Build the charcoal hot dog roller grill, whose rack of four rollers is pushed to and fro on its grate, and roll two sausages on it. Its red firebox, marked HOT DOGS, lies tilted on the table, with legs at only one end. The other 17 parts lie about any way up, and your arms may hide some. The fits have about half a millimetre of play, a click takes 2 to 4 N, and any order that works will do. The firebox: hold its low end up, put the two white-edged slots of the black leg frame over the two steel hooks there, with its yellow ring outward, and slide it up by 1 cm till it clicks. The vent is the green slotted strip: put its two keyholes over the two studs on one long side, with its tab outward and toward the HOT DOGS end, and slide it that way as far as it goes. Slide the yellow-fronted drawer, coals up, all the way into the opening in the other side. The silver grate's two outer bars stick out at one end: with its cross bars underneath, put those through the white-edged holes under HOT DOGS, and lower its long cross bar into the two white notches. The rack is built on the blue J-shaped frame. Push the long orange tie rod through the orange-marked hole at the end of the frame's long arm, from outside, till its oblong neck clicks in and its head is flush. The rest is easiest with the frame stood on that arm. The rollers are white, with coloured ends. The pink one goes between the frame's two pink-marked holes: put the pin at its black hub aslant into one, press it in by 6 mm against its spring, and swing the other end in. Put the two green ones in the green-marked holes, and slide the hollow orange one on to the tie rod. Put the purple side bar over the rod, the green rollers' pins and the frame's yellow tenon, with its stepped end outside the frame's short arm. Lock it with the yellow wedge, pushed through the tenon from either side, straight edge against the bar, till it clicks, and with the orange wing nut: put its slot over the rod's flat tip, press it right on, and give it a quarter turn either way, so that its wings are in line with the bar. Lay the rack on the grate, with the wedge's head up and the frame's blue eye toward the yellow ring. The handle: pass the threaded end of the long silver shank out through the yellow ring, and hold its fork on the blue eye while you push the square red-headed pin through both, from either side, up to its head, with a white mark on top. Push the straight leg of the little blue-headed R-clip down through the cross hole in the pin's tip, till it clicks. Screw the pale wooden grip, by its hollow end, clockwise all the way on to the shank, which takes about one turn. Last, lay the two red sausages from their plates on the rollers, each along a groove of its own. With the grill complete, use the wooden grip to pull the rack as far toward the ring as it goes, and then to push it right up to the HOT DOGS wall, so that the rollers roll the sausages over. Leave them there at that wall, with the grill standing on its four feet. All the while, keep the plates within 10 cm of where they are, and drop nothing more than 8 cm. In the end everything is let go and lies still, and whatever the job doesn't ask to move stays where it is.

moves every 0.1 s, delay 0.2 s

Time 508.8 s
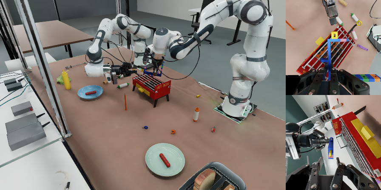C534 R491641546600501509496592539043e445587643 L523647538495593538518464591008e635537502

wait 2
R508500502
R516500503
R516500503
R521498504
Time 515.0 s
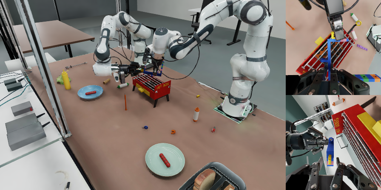C534 R505641548600500509496592539043e448580644 L523647538495592538518463591008e634537502

hold
hold
hold
R503500500
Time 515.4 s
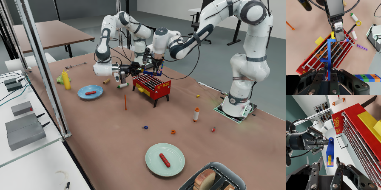C534 R505641548600500509496592539043e448580644 L523647538495592538518463591008e634537502

R505500500
R504500500
R503500500
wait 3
R501501500500500500460
R501501500500500500460
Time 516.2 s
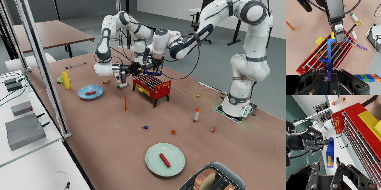C534 R506641548600501509496592539043e448579644 L523647538495592538518463591008e634537502

R501501500500500500460
R500500500500500500474
R500500500499500500478
R500500500499500500478
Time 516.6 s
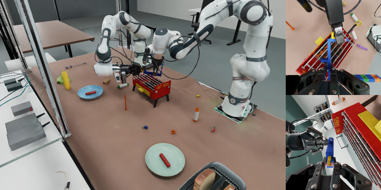C534 R506641548600500509496592539022e448579644 L523647538495592538518463591008e634537502

R500500500499500500478
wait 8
L500500500500500500514
L500500500500500500514
L500500500500500500514
hold
